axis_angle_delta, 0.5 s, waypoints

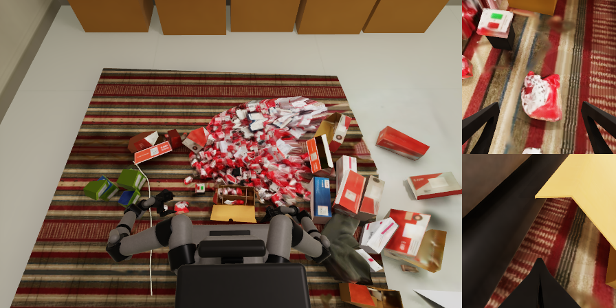R 230 -177 62, -33 82 -48, 93 37 -1, 0. L 327 313 97, 13 -70 -70, -98 -19 1, 89. Camera -92 9 1460, 47 -1 -88, -1 -100 1

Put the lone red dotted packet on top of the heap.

right gripper: 0.0
left position: 0.5 -2.8 -7.1; rotation: -0.30 -0.16 -0.94 2.2
